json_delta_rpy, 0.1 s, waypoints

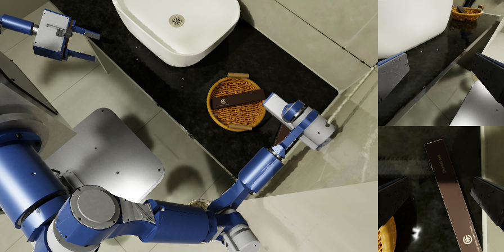R 653 -488 43, 42 -4 -91, -1 -100 4, 83. L 362 173 82, 61 -68 -42, -74 -67 0, 86. Base. Camera 217 -458 820, 23 23 -95, 71 -70 0

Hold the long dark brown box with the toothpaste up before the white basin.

{"right": {"position": {"x": 4.7, "y": -1.2, "z": -20.7}, "rotation": {"roll": -0.2, "pitch": 8.9, "yaw": -0.4}}, "left": {"position": {"x": 0.1, "y": -0.1, "z": 0.1}, "rotation": {"roll": -0.4, "pitch": 0.0, "yaw": 0.4}}}
